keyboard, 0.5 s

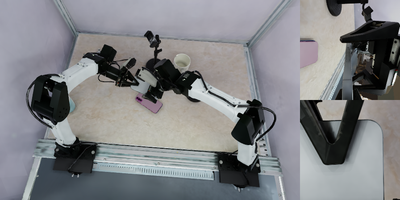R -4 726 345, -61 76 21, 34 2 94, 91. L -60 707 359, 90 33 -30, 32 -95 -8, 8. Camera 883, 1 93 37, 100 -1 0

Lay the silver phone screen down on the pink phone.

R> a1 r1 s2 x60 L> x8
